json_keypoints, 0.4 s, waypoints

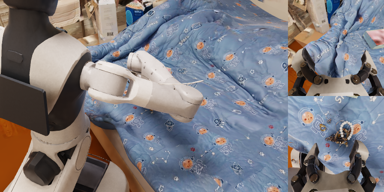R 389 -204 106, 36 7 -93, 15 -99 -1, 85. L 456 230 216, 95 -17 -25, -17 -99 3, 126. Camera -601 -613 1041, 68 28 -67, 38 -93 0
{"right": {"points": [345.7, -212.4, 217.7, 380.7, -152.4, 106.7, 396.6, -255.9, 105.2]}, "left": {"points": [341.7, 250.3, 245.3, 443.9, 158.0, 217.8, 468.4, 302.0, 213.4]}}

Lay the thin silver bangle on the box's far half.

{"right": {"points": [406.0, -220.6, 212.5, 413.1, -170.1, 94.8, 419.5, -260.6, 91.4]}}
